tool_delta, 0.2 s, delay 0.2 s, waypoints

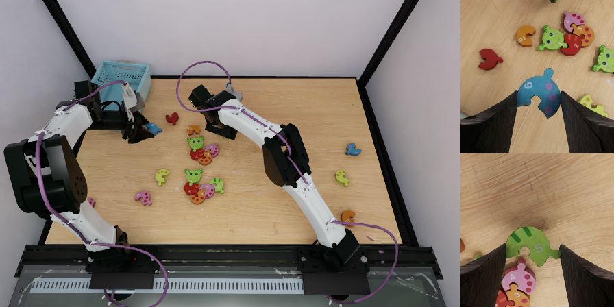R -17 804 557, 22 84 49, 91 0 -41, 61. L -261 700 500, 79 50 36, 40 2 -92, 50. Camera 849, 0 86 50, 100 0 0

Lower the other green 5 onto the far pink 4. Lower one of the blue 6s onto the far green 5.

R485496498500500501488 L497507498499500499487
